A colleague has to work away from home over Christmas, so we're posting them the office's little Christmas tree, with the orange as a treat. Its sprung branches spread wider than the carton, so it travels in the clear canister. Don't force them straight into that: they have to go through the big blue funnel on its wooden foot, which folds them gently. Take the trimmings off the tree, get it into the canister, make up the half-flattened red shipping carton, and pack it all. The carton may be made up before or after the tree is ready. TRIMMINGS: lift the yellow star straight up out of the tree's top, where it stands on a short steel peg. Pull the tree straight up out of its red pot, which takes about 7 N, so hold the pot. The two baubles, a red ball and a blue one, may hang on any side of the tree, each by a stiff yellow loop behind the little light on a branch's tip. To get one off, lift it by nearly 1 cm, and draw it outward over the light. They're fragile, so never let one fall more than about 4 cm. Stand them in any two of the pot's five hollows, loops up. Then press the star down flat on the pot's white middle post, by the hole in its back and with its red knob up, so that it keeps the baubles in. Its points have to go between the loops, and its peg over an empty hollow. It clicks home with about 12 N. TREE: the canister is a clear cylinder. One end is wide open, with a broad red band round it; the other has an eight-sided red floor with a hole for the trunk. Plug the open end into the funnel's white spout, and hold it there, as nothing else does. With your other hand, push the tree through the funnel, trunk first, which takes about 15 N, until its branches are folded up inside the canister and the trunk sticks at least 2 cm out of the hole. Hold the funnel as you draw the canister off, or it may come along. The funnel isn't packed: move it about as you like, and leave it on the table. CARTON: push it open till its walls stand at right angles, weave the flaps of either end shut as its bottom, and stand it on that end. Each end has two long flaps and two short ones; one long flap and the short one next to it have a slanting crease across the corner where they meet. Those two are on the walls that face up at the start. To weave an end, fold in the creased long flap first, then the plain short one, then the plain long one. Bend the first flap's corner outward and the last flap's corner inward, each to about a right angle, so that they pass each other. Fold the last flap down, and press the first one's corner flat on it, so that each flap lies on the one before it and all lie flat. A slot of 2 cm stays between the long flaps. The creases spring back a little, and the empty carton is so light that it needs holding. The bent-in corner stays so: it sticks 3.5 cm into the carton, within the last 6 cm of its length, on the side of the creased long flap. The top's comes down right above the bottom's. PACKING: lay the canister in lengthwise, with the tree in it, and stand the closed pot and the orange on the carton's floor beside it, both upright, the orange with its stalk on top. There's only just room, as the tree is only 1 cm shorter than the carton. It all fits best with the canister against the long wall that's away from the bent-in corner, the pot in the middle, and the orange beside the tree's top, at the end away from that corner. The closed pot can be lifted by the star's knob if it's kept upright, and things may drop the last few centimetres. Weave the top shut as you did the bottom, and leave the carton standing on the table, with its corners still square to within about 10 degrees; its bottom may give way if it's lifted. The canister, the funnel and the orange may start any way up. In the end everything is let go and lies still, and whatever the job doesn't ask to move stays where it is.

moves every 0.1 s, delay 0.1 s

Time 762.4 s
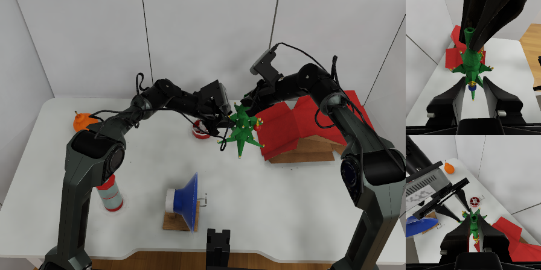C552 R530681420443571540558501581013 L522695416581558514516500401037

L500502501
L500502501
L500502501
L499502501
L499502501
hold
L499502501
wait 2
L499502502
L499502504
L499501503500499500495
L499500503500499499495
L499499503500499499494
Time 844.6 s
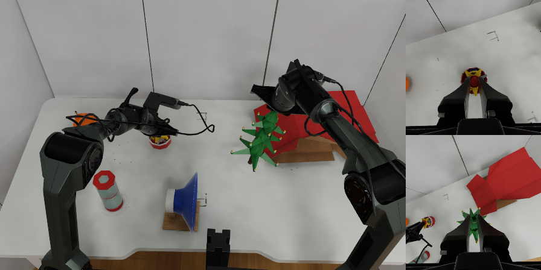C552 R552681412500588548592519465013 L465722428517585550594502466017

R503510471492507514490 L475489502506497498490
R502512470492508514490 L471492502506496498490
R502514467490509516490 L466493501506496498490
R502512474492508513490 L474492503506497499490
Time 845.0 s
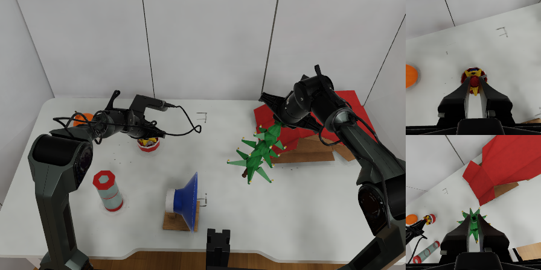C552 R554684401491591541585528455013 L456722426516585550595501469017

R501514474491509514490 L470494502506496499490
R500517471490510515490 L465495502506495499490
R500514476492509512490 L473494503507497500490
R498515476490510513490 L469495502506496500490
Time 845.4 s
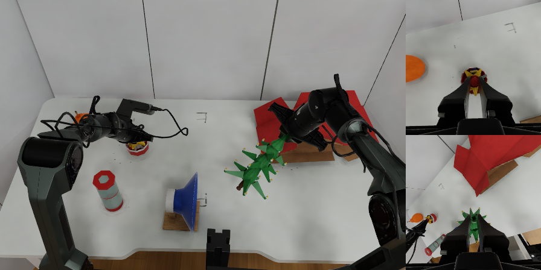C552 R556689392483593533576534444013 L446724423516585551596500471017

R498517475489511515490 L463496500506495501490
R498514480491509512490 L471495501506496501490
R497516478490510513490 L471495502505495501490
R497519476488512514490 L470495502505495501490
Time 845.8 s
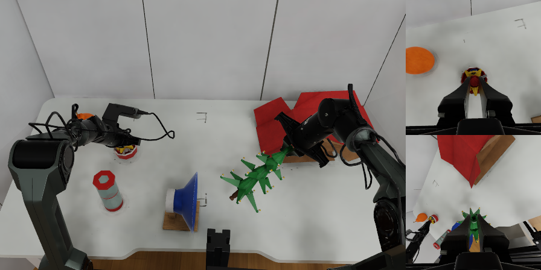C552 R556694385474593525566536434013 L437726421515584552596499474017

R498523473486514516490 L477494503505496501490
R497524473485514517490 L485493504505497502490
R496524476485514517490 L491492506505497501490
R495523477485514516490 L494492506504498501490
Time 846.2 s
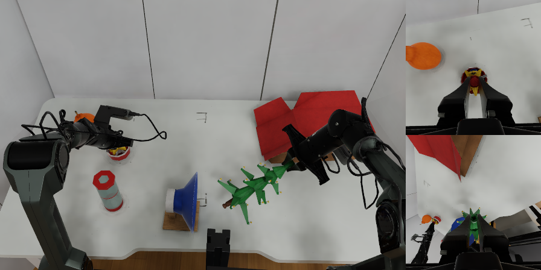C552 R557701377464592517550534420013 L432726420514584553597499476017

R494523478484515516490 L494492505504498501490
R494523478483515516490 L494492505504498501490
R494524479482515517490 L494492505504498501490
R494524480482515517490 L495492505504498501490
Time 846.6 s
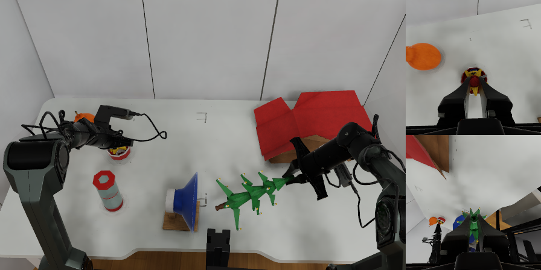C552 R557708371453588510531527409013 L433726420514583553597499475017

R494523482482515517490 L495493505503498501490
R493521482482515517490 L494493505503497502490
R492519482483514517490 L494493505503497502490
R492516483484513516490 L494493505504498501490
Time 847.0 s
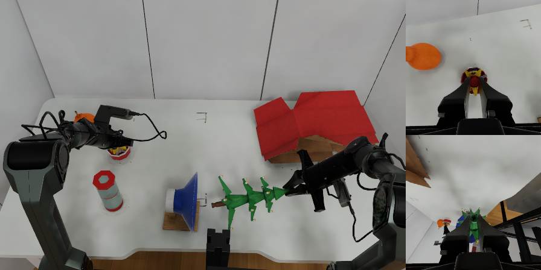C552 R558715366442581506511515402013 L432726420514584553597499476017

R491512485486510514490 L495492506504498501490
R491509488489507512490 L495492506504498501490
R491507489490505510490 L494492505504497501490
R491506489491505510490 L494492505504497501490
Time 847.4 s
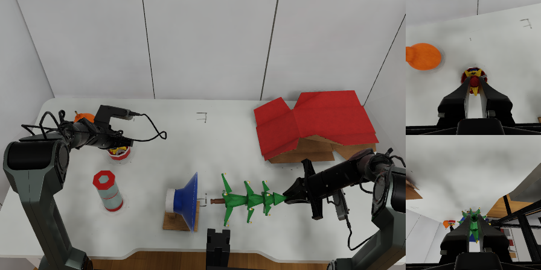C552 R558720364435576504500505400013 L433726420514583553597499475017

R491504489492504509490 L494492505504498501490
R491505491494503508490 L494493505504498501490
R491505492495502507490 L494493505504498502490
R491506493496501506490 L494493505503497502490
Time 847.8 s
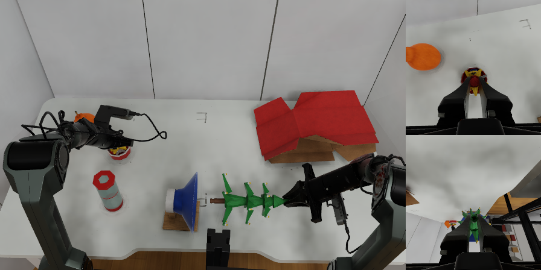C552 R557722363432574503497501400013 L433726420515583553597499475017

R492504494496501505490 L493493505503497501490
R493501494496501505490 L493492505504497501490
R492500493496501505490 L494492506504498501490
R492499493496501505490 L495492506504498501490
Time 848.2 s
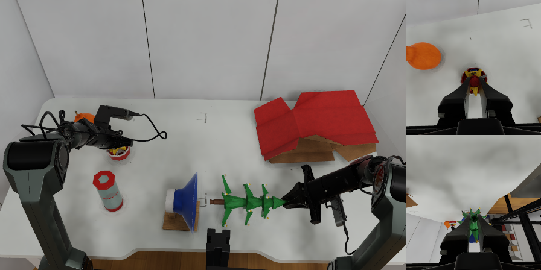C552 R557724363432573503497501400013 L433726420514583553597499476017

R492499494496501505490 L494492506504498501490
R492499494496501505490 L494492506504498501490
R492499493496501505490 L494492505504497501490
R492499494496501505490 L495493505503497501490
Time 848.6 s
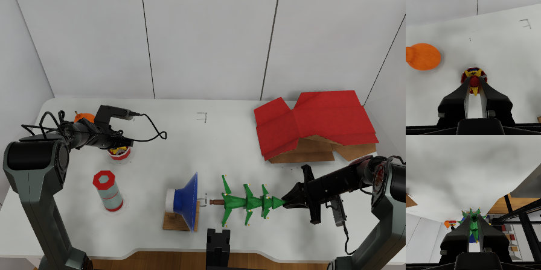C552 R557724363432573503497501400013 L433726420515583553597499475017

R492499494496501505490 L494493505503497502490
R492499494496501505490 L494493505504498502490
R492499494496501505490 L494492506504498502490
R492499494496501505490 L494492506504498501490
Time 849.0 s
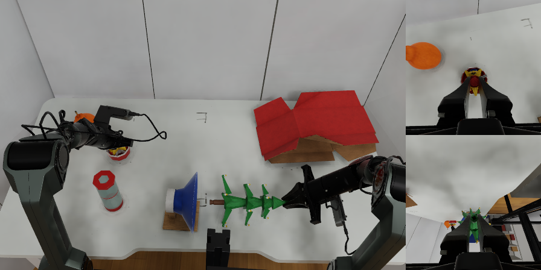C552 R557724363432573503497501400013 L432726420514584553597499476017

R493498494497501504490 L494492506504498501490
R495498494497500503490 L494492506504498501490
R497498496 L495492506504498501490
R498498497 L494492506504497501490
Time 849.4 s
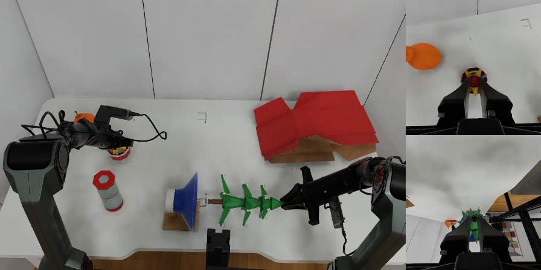C552 R556724362430571502495499400013 L433726420514583553597499475017

R498499498 L494492506504497501490
R498499498 L494492505504497501490
R498499498 L494492505504498502490
R498499498 L494493506504498502490
R499499498 L493493506504497501490
R499499498 L494492506504497501490
R499499498 L494492506504498502490
R499499498 L493493505504498502490
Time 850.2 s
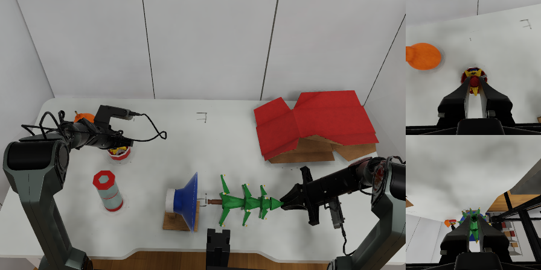C552 R556724362430571502496498400013 L433726420514583553597499475017

R499499498 L493493505504498502490
R499499498 L494493505504498502490
L494492506504497501490
L494492506503497501490
L494492506503497501490
L494492506504498501490
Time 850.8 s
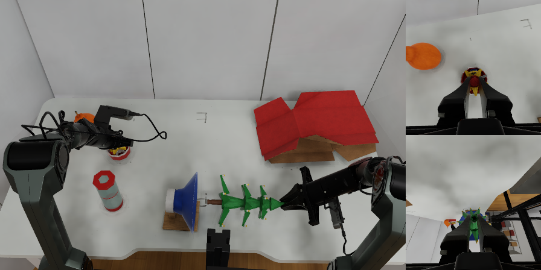C552 R555723361429571501496498400013 L433726420514583553597499476017

L494492506504498502490
L495492506504498502490
L494492506504498501490
L495492506504498501490
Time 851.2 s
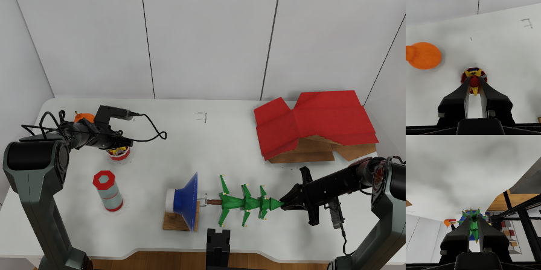C552 R555723361429571501496498400013 L432726420514584553597499476017

L495492506504498501490
L494492506504498501490
L494492506504498501490
L494495506504498501490
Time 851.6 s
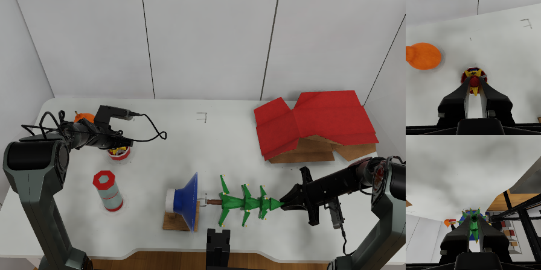C552 R555723361429571501496497400013 L433726420514583553597499475017

L494499506503498501490
L494502505503497501490
L494505505503497502490
L493506504503497502490
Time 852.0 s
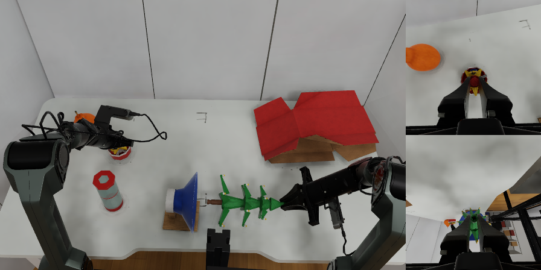C552 R555723361429571501496497400013 L433726421515583554597499475017

L493507504502497502490
L493504504502497502490
L493505503502497501490
L494505503502498501490
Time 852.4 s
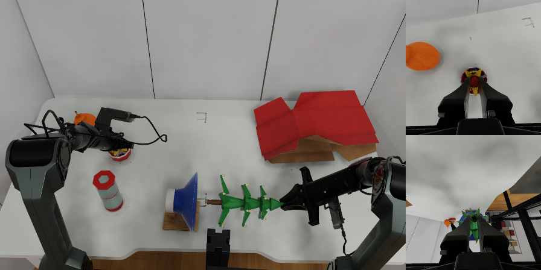C552 R555724361429571501496497400013 L433729421514583555597499475017

L493504503502498502490
L493502502502498502490
L492501502501497502490
L493500502501498502490
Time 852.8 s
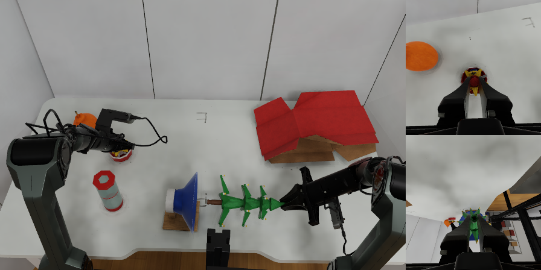C552 R555724361429571501496497400013 L433730421515582555597499475017

L493500502501497502490
L493499502501497502490
L493499503501497502490
L493499502501497501490
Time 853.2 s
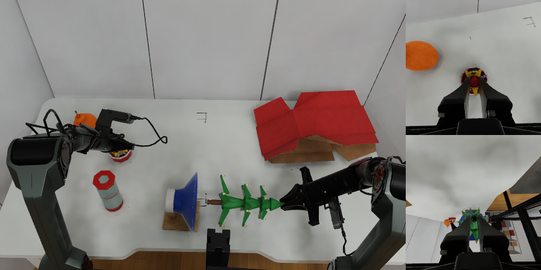C552 R555724361429571501496497400013 L433730421514582555597499476017

L493499503502498502490
L494499503502498502490
L494499503502498502490
L493499502501497501490
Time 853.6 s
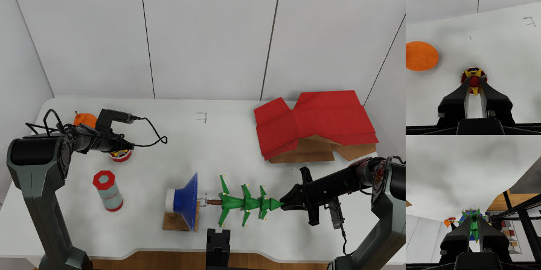C552 R555724361429571501496497400013 L433730421514582555597500475017

L493499502
L493500502
L494499502
L494499502
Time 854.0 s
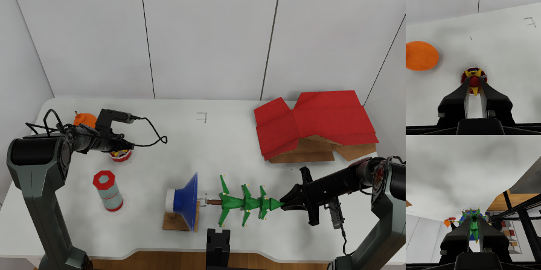C552 R555724361429571501496497400013 L433730421514582555597500476017

L494499502
L494499502
L495499502
L495499502
L494499502501498502514
L494499502501498502510
